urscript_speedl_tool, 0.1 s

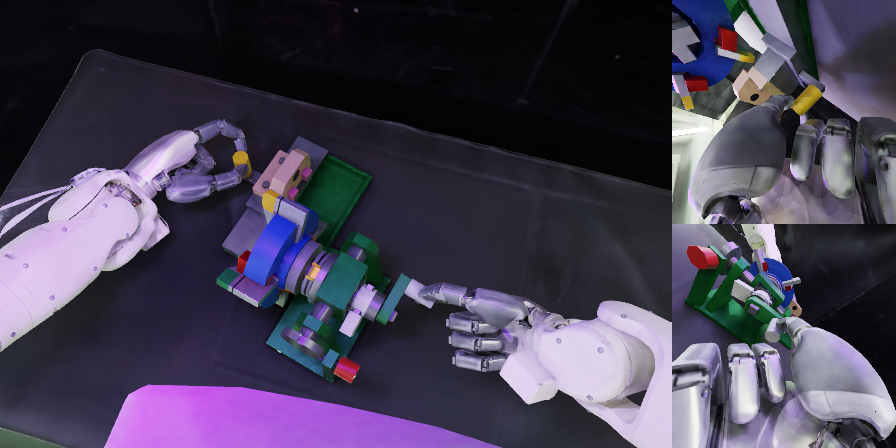R 107 680 197, -97 1 26, -1 -100 -1, 16, tips -41 -82 196, -39 -105 197, -21 -75 99, -2 -79 92, 15 -87 82. L -137 724 415, 86 50 14, -16 0 99, 21, tips -44 82 196, -43 112 197, -20 75 102, 0 77 96, 19 83 84. Camera 796, 0 92 40, 100 0 0

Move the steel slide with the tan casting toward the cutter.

speedl(in_tool([0.000, 0.000, 0.000, 0.00, 0.00, 0.00]), a=5) # right
rq_move(255) # right
set_thumb([0.000, 0.000, 0.000]) # right
set_index([0.000, 0.000, 0.000]) # right
set_middle([0.000, 0.000, 0.000]) # right
set_ring([0.000, 0.000, 0.000]) # right
set_little([0.000, 0.000, 0.000]) # right
speedl(in_tool([0.007, -0.005, 0.000, 0.00, 0.00, 0.00]), a=5) # left
rq_move(255) # left
set_thumb([0.000, 0.000, 0.000]) # left
set_index([0.000, 0.000, 0.000]) # left
set_middle([0.000, 0.000, 0.000]) # left
set_ring([0.000, 0.000, 0.000]) # left
set_little([0.000, 0.000, 0.000]) # left
